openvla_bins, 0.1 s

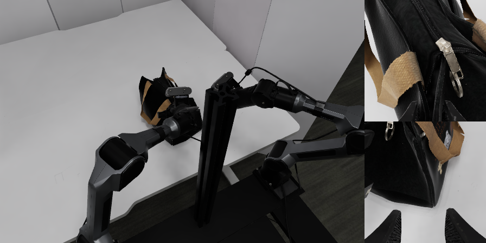R 114 -58 947, -52 10 85, 65 -60 47, 33. L -28 -39 997, -25 -14 96, 97 -7 25, 16. Camera 937, 0 -61 -79

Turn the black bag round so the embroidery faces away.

128 128 128 128 128 128 87 128 129 128 127 127 129 91
